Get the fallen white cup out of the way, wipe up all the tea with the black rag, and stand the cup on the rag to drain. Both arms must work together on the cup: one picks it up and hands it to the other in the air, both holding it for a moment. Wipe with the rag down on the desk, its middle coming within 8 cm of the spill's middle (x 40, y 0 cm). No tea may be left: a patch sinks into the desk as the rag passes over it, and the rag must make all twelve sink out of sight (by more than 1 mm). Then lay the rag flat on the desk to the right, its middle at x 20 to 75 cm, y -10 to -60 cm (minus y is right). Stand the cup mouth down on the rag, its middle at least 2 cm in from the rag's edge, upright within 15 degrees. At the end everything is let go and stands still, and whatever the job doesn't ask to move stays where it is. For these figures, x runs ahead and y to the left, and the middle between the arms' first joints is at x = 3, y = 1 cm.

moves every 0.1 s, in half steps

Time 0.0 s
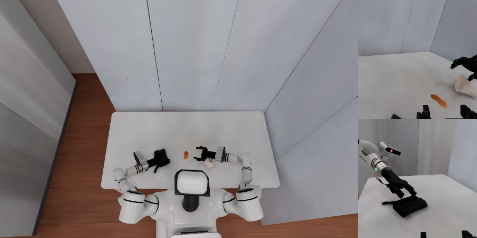C561 R527827363412539528526491596060e589774292 L478832358582533547556472422060e438775287

R505498497495504496500
R511496493493508492500
R524496483487514484500
R533496475479522478500
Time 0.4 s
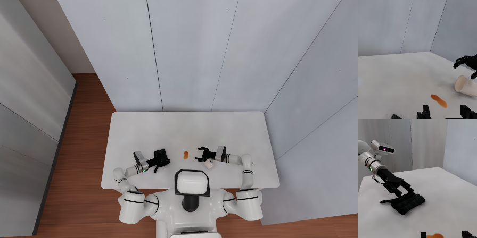C561 R530826362418548531534498594060e590776285 L478832358582533547556472422060e438775287

R543494468477528471500
R550492463472530468500e538490436
R553496462470532464500e545484459
R557500463471530462500
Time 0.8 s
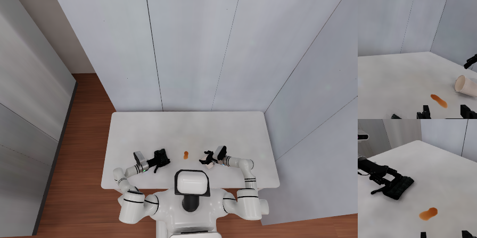C561 R540824355439572535557508582060e594775275 L478832358582533547556472422060e438775287

R554510464470530464500
R553518465470530464500
R548524469470528466500
R544528471472528468500e499496550
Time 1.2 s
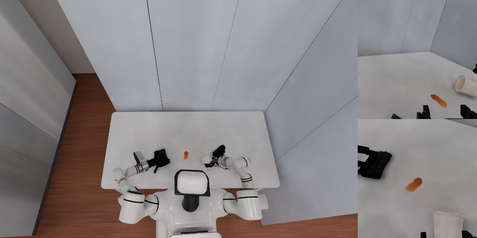C561 R549828348463589528574510566060e594775279 L478832358582533547556472422060e438775287

R537526476475522473500e501494547
R530520481482516478500
R523516487487512484500
R510510490490506490500
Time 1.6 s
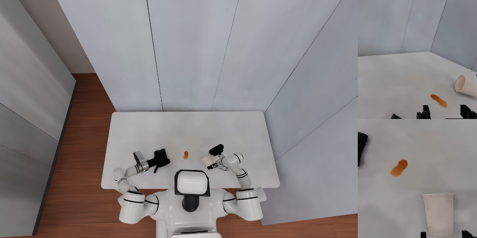C561 R556832344481597518584506553060e593774286 L478832358582533547556472422060e438775287

R505504497497504495500e509494515
Re511494506
hold
hold
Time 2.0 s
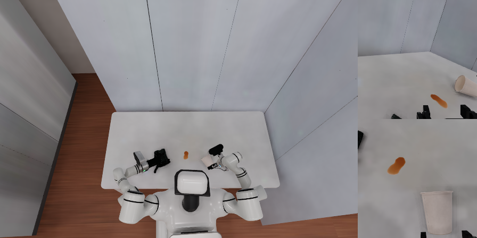C561 R556833343484597517586505551060e594774288 L478832358582533547556472422060e438775287

hold
R498510503
R495520506500496500500
R494536508
R493544509
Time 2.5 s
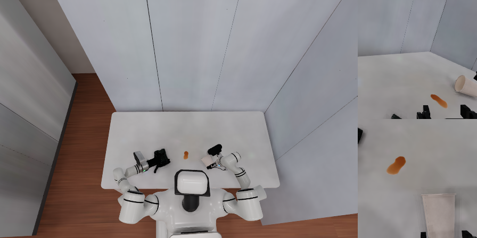C561 R555837345484597517585505553060e593774288 L478832358582533547556472422060e438775287

R492546507e506498499
R493544505e509496502
R498534503
R496526505
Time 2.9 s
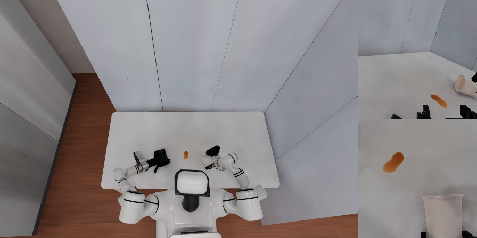C561 R554846346484597517585505553060e594774287 L478832358582533547556472422060e438775287

R497514500500498500486
R498506499498498499486
R501502498498500499491
R501502498500500500492
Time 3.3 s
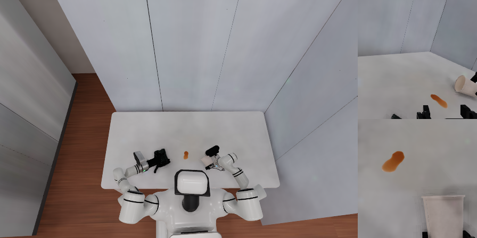C561 R554847346484597517584505554055e594774287 L478832358582533547556472422060e438775287

R501502498500502500492
R501502498500502500492
hold
hold
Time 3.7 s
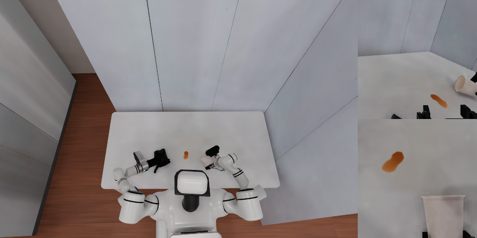C561 R554847346484597517584505553055e594774287 L478832358582533547556472422060e439775287

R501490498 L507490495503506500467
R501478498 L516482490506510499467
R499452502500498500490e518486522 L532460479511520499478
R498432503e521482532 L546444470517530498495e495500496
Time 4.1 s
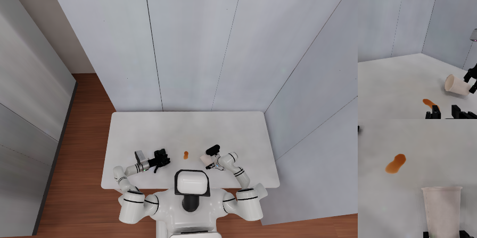C561 R554842346484597516585505553052e595773289 L481828356585531542550475417028e439775287

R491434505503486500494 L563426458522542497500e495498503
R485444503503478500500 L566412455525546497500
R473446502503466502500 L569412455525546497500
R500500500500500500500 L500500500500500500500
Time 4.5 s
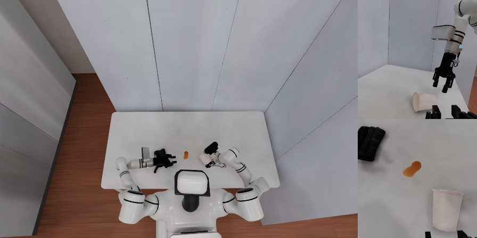C561 R550830346481597515576505565045e597769296 L494812348595524519523489403028e439774289

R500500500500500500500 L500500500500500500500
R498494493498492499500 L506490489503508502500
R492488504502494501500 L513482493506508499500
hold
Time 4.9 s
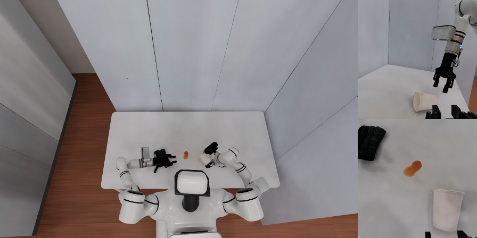C561 R550830345481597514575505566045e597769296 L494812347595525518521490403028e439774289

hold
hold
hold
R502504507502506504515
R504508511502512507515
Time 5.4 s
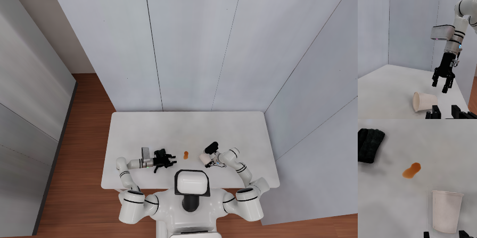C561 R550830346480597515575505565051e598769296 L494812347595525518521490403028e439774289

R510518513503520510510
R509522517504526511500
R507528513503522510500
R499532512502512507500
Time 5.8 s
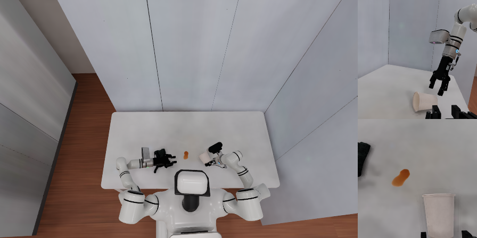C561 R552835350476595521584510553060e597772289 L494812347595525518521490403028e439774289

R495536509500506503500
R489540507
R488540506
R488540506
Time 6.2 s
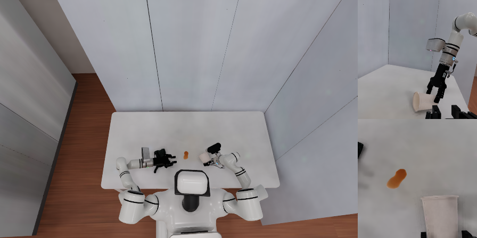C561 R550843352475594522585510552060e595773288 L494812347595525518521490403028e439774289

R491534505
R492528504e503498505
R494514501500500500486e508496506
R499504502500498500486
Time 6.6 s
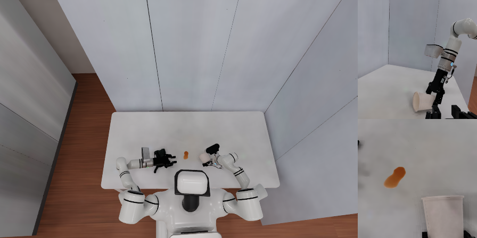C561 R549847352476595522585510551056e595773288 L494812347595525518521490403028e439774289

R500500500500500500491
R500500500500500500491
R500500500500500500491
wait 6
R498490499 L503496500501502498500
R498480499 L506494499
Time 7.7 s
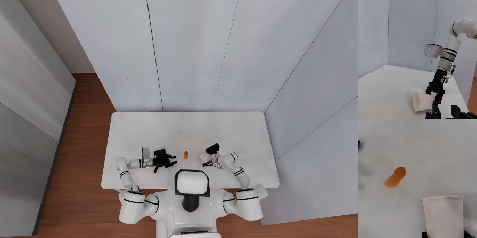C561 R549846352475595521585511552056e595773289 L495812347595524518520490403028e439774289

R500460503 L510488500503506500500
R502444504 L514482498504510498500
R495440503503492500490 L520476498507512498500
R492442501503484500490 L522472497507514498500
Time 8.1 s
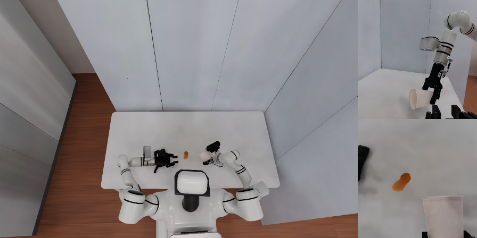C561 R548836352474594521583510555056e597771292 L498808346597523512513493401028e439773292

R484448500506474499490 L527468498510516497500e487490520
R480454502506468499490 L527468498510518497500e485488522
R473452499507458501490 L519472502507514498500
R470444499507452501490 L517474501507512498500
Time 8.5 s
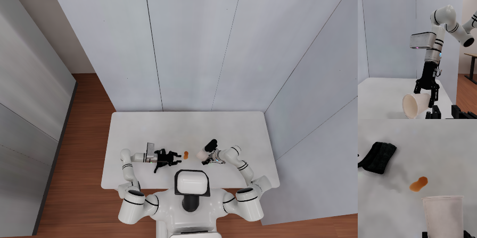C561 R543826351469594517565508575056e600766299 L503802345598521502502499400028e438771296

R467440500507450501490 L516480500507510498500
R469440501510450500490 L513484500504508498500
R470444499508452499490 L508488499503506500500
R470446499507456501490 L506490499
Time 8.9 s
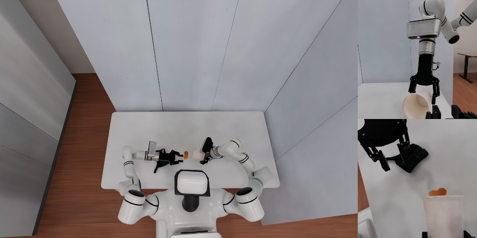C561 R537815351464593510535503594056e601760309 L506799345598520497497502400028e439770298

R476454501507462501490 L503494500
R482464501506470499490 Le484496500
R487476500503480500490 Le482494501
R490482500503486500490 L494500508
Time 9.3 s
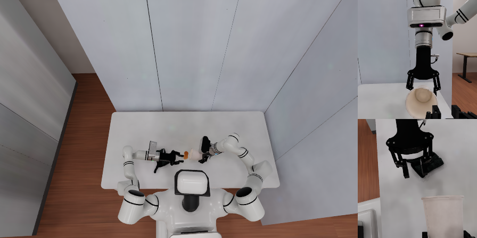C561 R533808350462592506516500599056e600755315 L506799344598520496496502400028e437770298

R497490500500494500490 L496500505
R499494502
hold
hold
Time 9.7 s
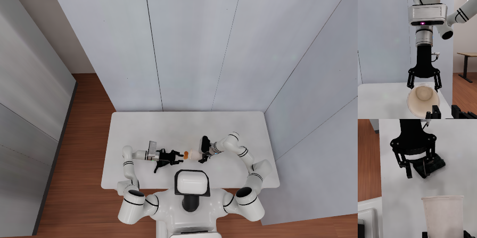C561 R533807350462592505514500599056e600754316 L506799344598520497496502400028e437770298

hold
hold
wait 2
L510502500
L521504499502502501500
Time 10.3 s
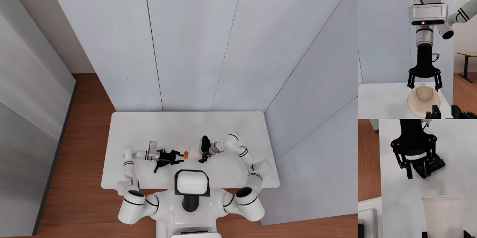C561 R533807351462592505514500599056e600754316 L506799345598520497497502400028e437770298

L541508497500502503500
L554510496502502504500
L557510496
L552512495
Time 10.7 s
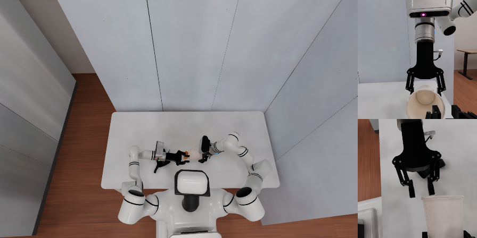C561 R533807351462592505514500599056e600754316 L516801344597522496496503400028e442772297

L541508497e503504492
L530504498e492500494
L508502503500498500472
L502500501500498500472
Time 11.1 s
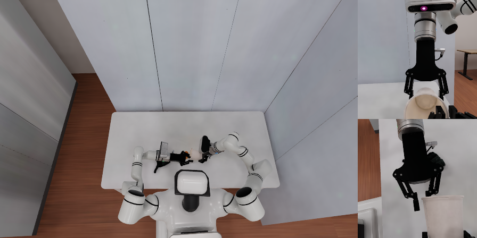C561 R533807350462592505514500599056e600754316 L521802344597522496495503400010e442772296

L500500500500500500484
hold
hold
hold
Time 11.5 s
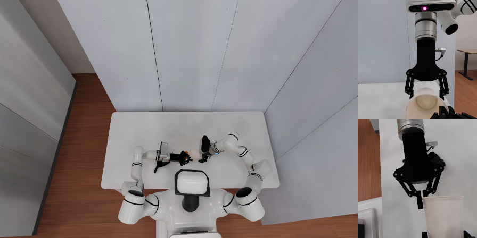C561 R533807350462592505514500599056e600754316 L521802344597522496496503400005e442773296

hold
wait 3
R500502500501500498514
R500502500501500498506
hold
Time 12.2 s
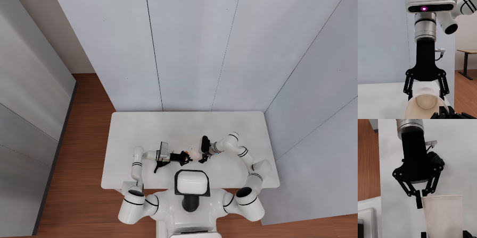C561 R533807351463593506514500599060e600754316 L521802344597522496495503400005e442772296

hold
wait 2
R506488499
R514476498
R530456498
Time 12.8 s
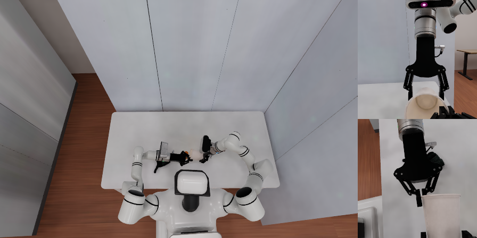C561 R534805350463593506514500599060e601753316 L521802344597522496495503400005e442772296

R539442495
R537442496501500508500 L496496499500498497495e479498494
R529448495502498514500 L493492499499496494496e475498490
R514468496500498526500 L479484501500494490496
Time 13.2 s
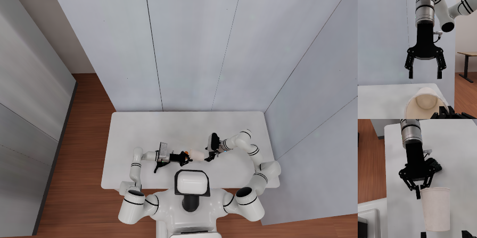C561 R541793349456589506512499599060e607750313 L520801343598519497497503400005e439772295

R497482498503498535500 L477476497500494487496
R485488496502500550500 L469468491498492480496
R479488494503498561500 L466462488499490476496
R480488497502498565500 L466466488497490478496
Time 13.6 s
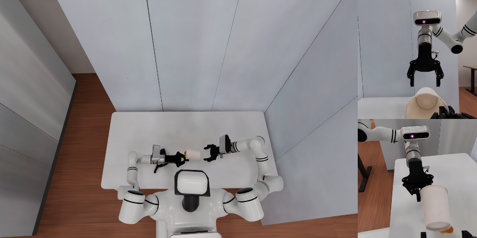C561 R538791349427568506507499600060e609759300 L514794342600505502502502400005e437773290

R478486495501498567500 L467466490496490479496e480502474
R477484497499498566500 L473472492496492482496e479500478
R480484497500498564500 L472480496498492486495
R482484496501498554500 L484484495500496490495
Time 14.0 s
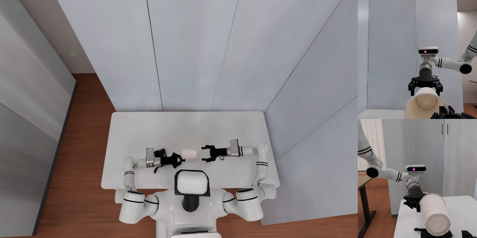C561 R533788348404529504504498600060e603767294 L509789340600494507507500400005e435774287

R485486496500498546500 L490488497501498493495
R488488499501498531500 L494494501
R493490499498498522500
R496492502500498510500 Le488498496
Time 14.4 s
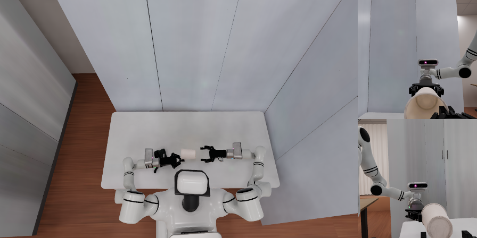C561 R531787347400509503503499600060e599768296 L509788340599491508508499400005e435774286

R499496502 Le489498494
hold
hold
hold
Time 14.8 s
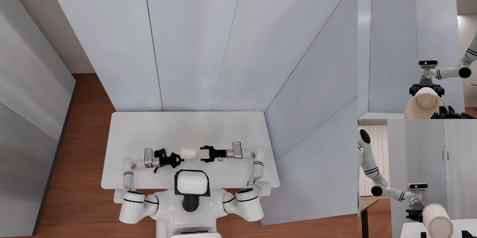C561 R531786347400509502502499600060e599768297 L508788340599491508508500400005e434773286

hold
hold
hold
hold
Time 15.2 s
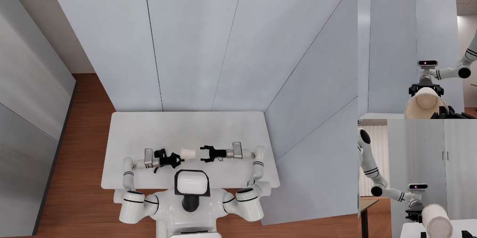C561 R531786347400509502502499600060e599768297 L508788340599491508508500400005e434773286

R487500500
R473500499
R457504499
R450506499
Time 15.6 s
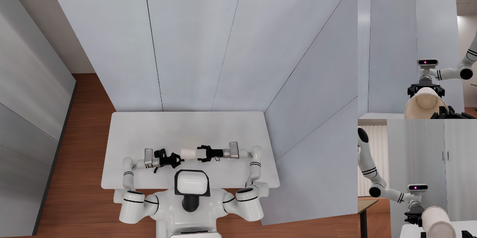C561 R527786348400509503502499600060e597770296 L508788340599491508508500400005e434773286

R456506498
R466506498
R483506499499502502486 Le488496496
R494504498499500502486 Le488496496
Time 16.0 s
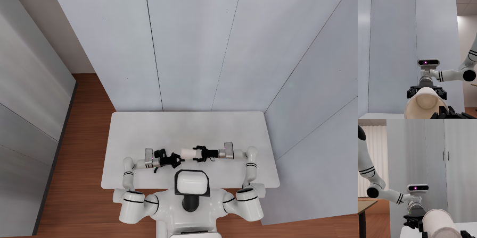C561 R520786348400508503503499600055e593772295 L509788340599491508508500400005e433773286

R498502499498500499491
R500502500498500499493
R502502501500500500493
R502504501500500500493
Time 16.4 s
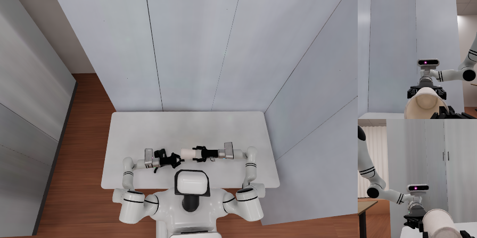C561 R520787348400508502502499600054e593772295 L508788340599491508508500400005e432773286

R500500500
hold
L501500498500500500514
L500500500500500500512
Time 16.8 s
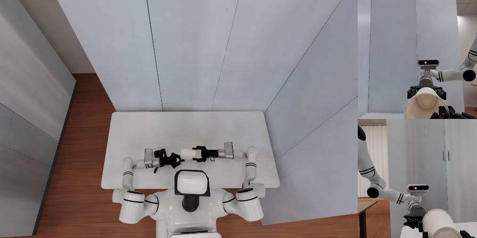C561 R520787348400508502502499600054e593772295 L508788340599491508508500400011e432773286

L500500500500500500509
hold
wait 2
L488502499
L474502497
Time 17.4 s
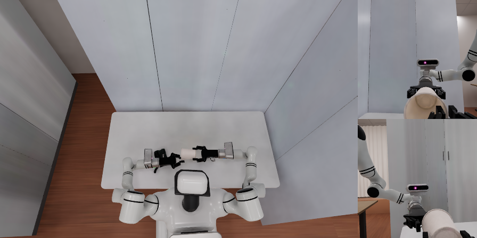C561 R520787348400508502502499600054e593772295 L508788340599491508508500400016e432772286

R513500500 L447504496
R526498500 L427506496
R543496501499500494490 L416516503497496510526
R553498501500500490490 L418524507495496519526
